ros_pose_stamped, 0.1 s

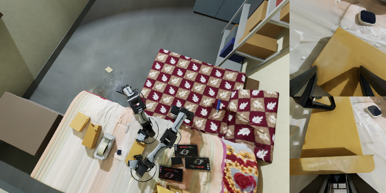R 368 14 49, 77 -7 -64, -11 -99 -1, 25. L 552 29 51, 24 -56 -80, -89 -45 5, 70. Camera 326 39 1331, -27 -11 -96, -37 93 0
right_pose: {position: {x: 0.3685, y: 0.0139, z: 0.0486}, orientation: {x: 0.903, y: -0.051, z: 0.426, w: 0.017}}
right_gripper: {position: 0.0251}
left_pose: {position: {x: 0.5519, y: 0.0290, z: 0.0508}, orientation: {x: 0.813, y: -0.488, z: 0.259, w: 0.187}}
left_gripper: {position: 0.0704}

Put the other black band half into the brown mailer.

right_pose: {position: {x: 0.3688, y: 0.0052, z: 0.0314}, orientation: {x: 0.906, y: -0.039, z: 0.420, w: 0.035}}
right_gripper: {position: 0.0363}
left_pose: {position: {x: 0.5452, y: 0.0296, z: 0.0390}, orientation: {x: 0.818, y: -0.486, z: 0.244, w: 0.186}}
left_gripper: {position: 0.0709}
